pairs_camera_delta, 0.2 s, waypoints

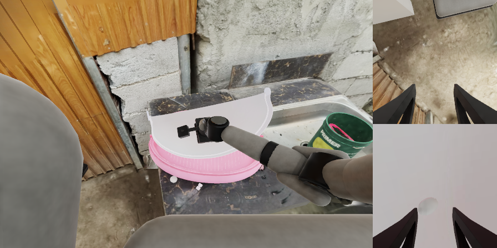R 67 58 798, -8 41 91, -16 -90 40, 40. L -329 171 517, 17 71 68, -22 70 -67, 44. Base. Camera 663, -1 -69 -72

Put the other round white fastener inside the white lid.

R: position x=-4 y=-4 z=-8 rotation rx=+1.1 ry=-0.8 rz=-0.8 grip=+1 | L: position x=+0 y=+0 z=+0 rotation rx=+0.0 ry=+0.0 rz=+0.1 grip=+2 | base forward=+0 left=+0 turn_left=+0.0
